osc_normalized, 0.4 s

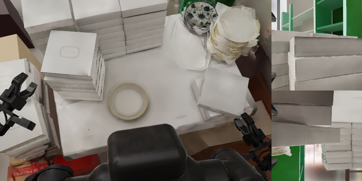R 228 -467 113, 94 33 -1, 1 1 100, 70. L 438 385 285, 81 -59 0, 0 0 -100, 80. Camera 21 22 1103, 36 -4 -93, -12 -99 0

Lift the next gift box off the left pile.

[-0.032, 0.353, 0.335, -0.065, 0.073, 0.179, -0.31, 0.000, 0.000, 0.000, 0.000, 0.000, 0.000, -0.49]
